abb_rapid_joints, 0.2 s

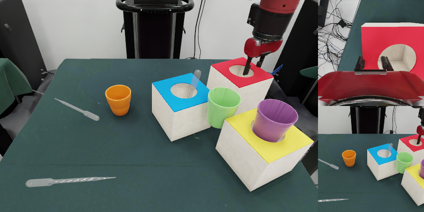R joints 7 -34 10 98 -16 28 104, 523 286 119, 0 0 -100, 39 -92 0, 32. Camera 1070 -35 458, -75 5 -66, 4 100 2
MoveAbsJ [6.7,-34.3,9.7,98.1,-15.6,28.2,103.8], vmax, fine, tool0;
g_MoveTo 31.7;

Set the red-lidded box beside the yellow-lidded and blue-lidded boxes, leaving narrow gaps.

MoveAbsJ [6.9,-34.2,9.6,97.8,-15.5,28.3,103.9], vmax, fine, tool0;
g_MoveTo 0.0;
